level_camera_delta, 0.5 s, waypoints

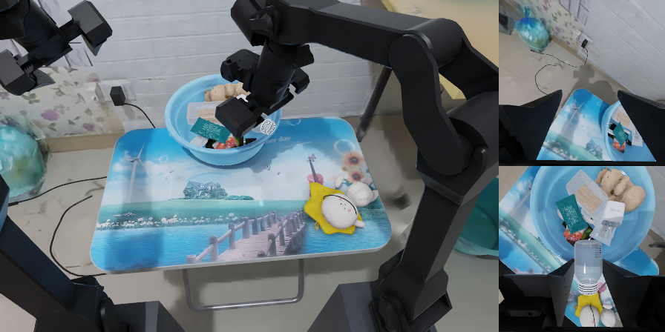R 9 430 447, -21 96 20, 69 0 72, 36. L -329 341 501, -14 83 54, 78 -25 58, 86. Camera 578, -1 79 61, 100 1 0

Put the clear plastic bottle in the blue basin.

R473508528508569501494 L500500500500500500501
